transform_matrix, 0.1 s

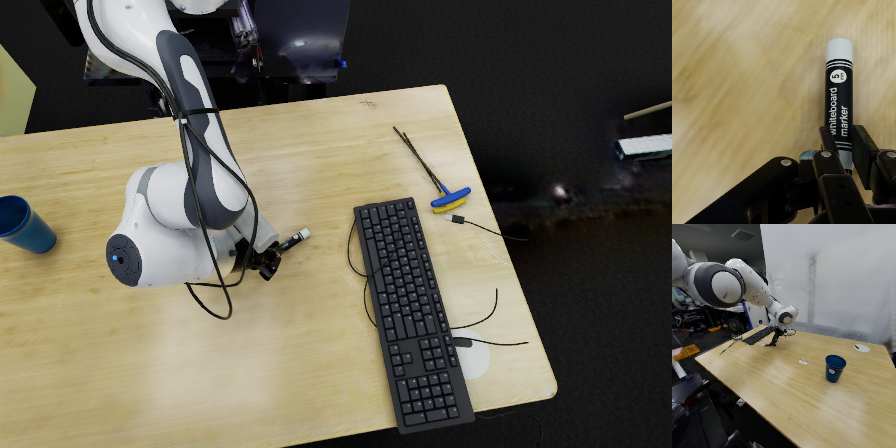R 646 201 26, -38 47 -79, 78 63 0, 17. Camera 995 311 820, -45 1 -89, 2 100 1
matrix: -0.498 0.777 -0.384 0.646 0.619 0.629 0.470 0.201 0.607 -0.003 -0.794 0.026; gripper: 0.017

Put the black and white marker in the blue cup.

matrix: -0.498 0.781 -0.377 0.644 0.628 0.625 0.464 0.196 0.598 -0.005 -0.801 0.047; gripper: 0.000
